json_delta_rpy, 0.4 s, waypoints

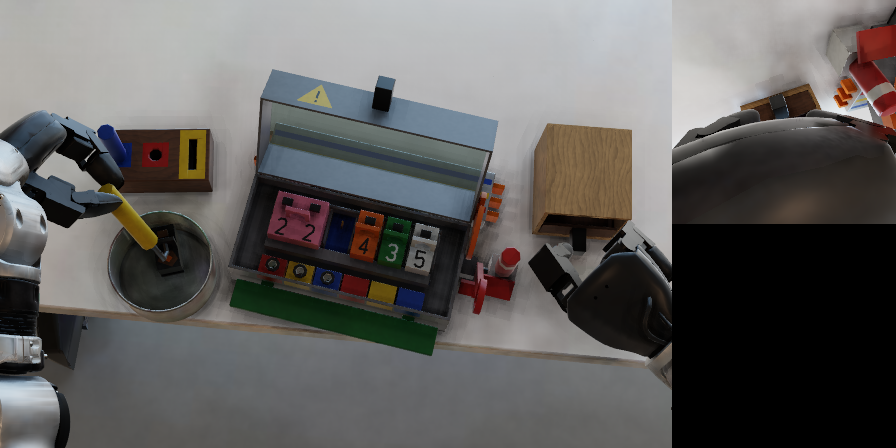R 327 -202 55, 60 14 -79, 16 94 29, 36, tips -30 59 135, -30 99 127, -56 38 53. L 337 236 134, -14 -83 -55, 88 15 -46, 15, tips 28 72 126, 28 93 123, 58 42 50. Camera 44 21 1020, 30 2 -95, 5 -100 0

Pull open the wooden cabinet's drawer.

{"right": {"position": {"x": 0.2, "y": -0.2, "z": 0.1}, "rotation": {"roll": 0.0, "pitch": -0.1, "yaw": 0.0}, "grip": 0.44, "thumb": {"thumb_x": 0.0, "thumb_y": 0.3, "thumb_z": 0.0}, "index": {"index_x": 0.2, "index_y": -0.7, "index_z": -0.1}}, "left": {"position": {"x": -57.7, "y": -10.3, "z": 33.7}, "rotation": {"roll": 5.9, "pitch": -16.6, "yaw": 5.6}, "grip": 0.00, "thumb": {"thumb_x": 0.0, "thumb_y": 0.1, "thumb_z": 0.0}, "index": {"index_x": 0.1, "index_y": 0.2, "index_z": 0.1}, "middle": {"middle_x": 0.0, "middle_y": 0.0, "middle_z": -0.1}}}
